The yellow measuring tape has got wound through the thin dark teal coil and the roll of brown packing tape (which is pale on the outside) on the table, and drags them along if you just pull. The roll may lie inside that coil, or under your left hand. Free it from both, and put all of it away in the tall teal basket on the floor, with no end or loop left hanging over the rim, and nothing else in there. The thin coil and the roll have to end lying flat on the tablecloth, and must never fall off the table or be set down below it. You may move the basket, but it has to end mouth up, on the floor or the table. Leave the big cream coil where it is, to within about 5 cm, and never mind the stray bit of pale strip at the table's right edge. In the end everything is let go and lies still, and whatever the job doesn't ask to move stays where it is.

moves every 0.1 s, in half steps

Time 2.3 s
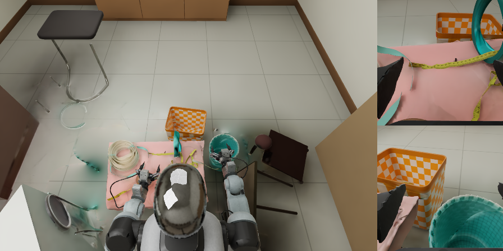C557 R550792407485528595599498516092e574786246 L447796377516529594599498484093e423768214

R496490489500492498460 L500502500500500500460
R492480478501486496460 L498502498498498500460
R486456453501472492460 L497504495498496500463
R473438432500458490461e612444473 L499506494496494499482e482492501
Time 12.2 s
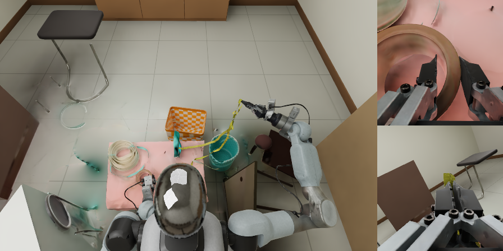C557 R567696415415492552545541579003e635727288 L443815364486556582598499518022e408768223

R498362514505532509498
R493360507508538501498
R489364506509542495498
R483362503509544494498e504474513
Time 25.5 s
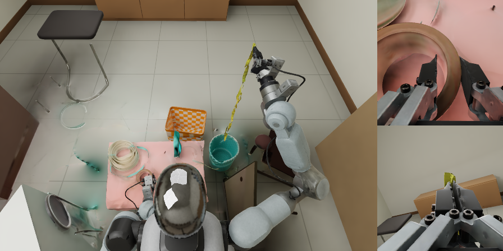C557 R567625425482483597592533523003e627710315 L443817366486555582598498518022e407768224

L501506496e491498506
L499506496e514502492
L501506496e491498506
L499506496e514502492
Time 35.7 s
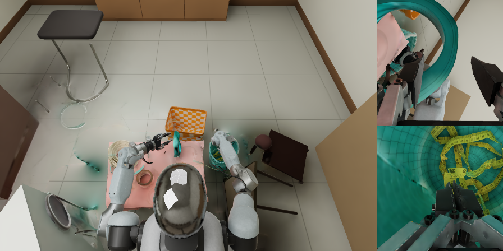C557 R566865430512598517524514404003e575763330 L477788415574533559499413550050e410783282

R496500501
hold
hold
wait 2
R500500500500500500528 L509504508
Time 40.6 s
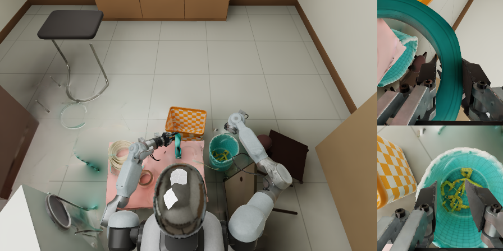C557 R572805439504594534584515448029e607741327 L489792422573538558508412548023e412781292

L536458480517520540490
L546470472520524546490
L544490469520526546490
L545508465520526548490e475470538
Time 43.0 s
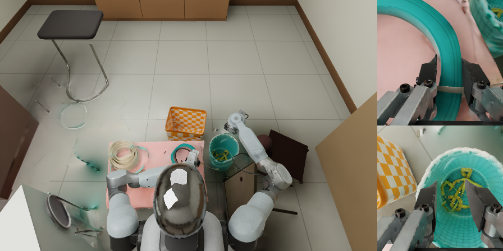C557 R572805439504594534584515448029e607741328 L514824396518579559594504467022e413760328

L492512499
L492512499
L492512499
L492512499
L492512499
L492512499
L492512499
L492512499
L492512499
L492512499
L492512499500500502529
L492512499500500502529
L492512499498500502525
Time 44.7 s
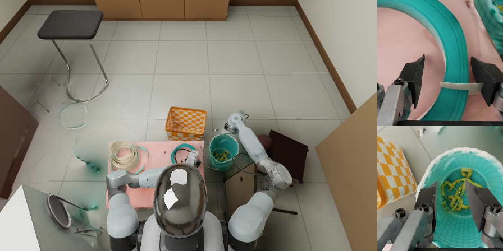C557 R572805439504594534584515448029e607741328 L513825396517579559594505467049e413760328

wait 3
L497486491
L495474481
L494442475502504498500
L493418472507510497500e461462511
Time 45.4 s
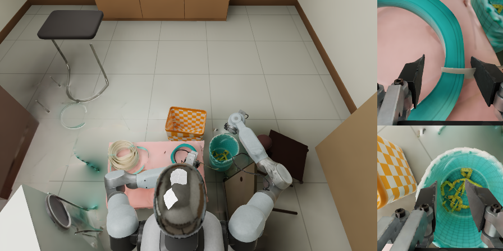C557 R572805439504594534584515448029e607741328 L511819392517579559594505466049e410758328

L495394503518518493500e445440515
L501388529524526490500
L498406534522524492500
L497424528518518493500
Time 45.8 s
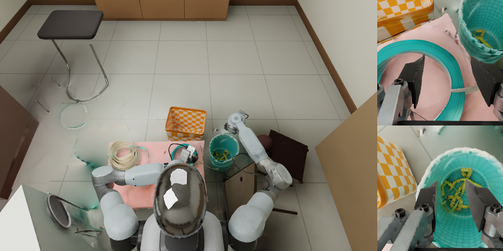C557 R572805439504594534584515448029e607741328 L512799397532568566588505453049e399747329

L499450518513512496500
L498466512509508497500e482458511
L502484502e492466513
L500492502
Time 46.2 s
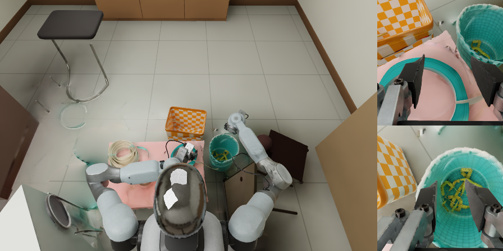C557 R572805439504594534584515448029e607741328 L511793399536564568586506449049e395741330

hold
hold
hold
hold
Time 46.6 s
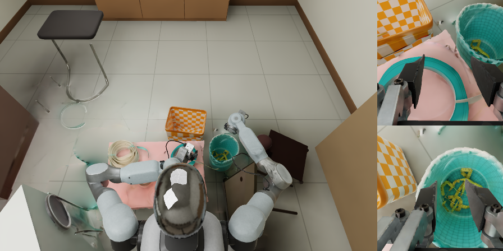C557 R572805439504594534584515448029e607741328 L512794399536565567586506449049e395741330

hold
hold
hold
hold
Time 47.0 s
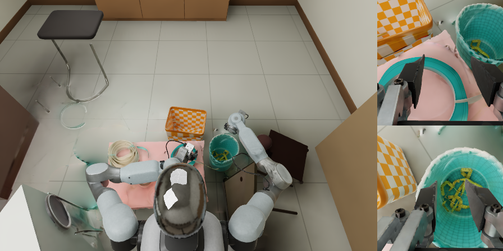C557 R572805439504594534584515448029e607741328 L512793399536564567586506449049e395741330

hold
hold
hold
hold
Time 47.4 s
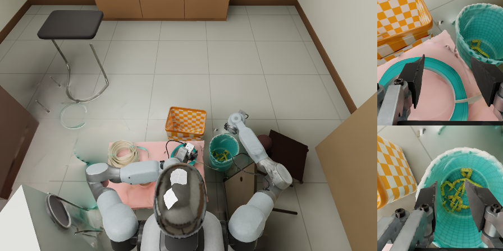C557 R572805439504594534584515448029e607741328 L512793399536564567586506449049e395741330

done
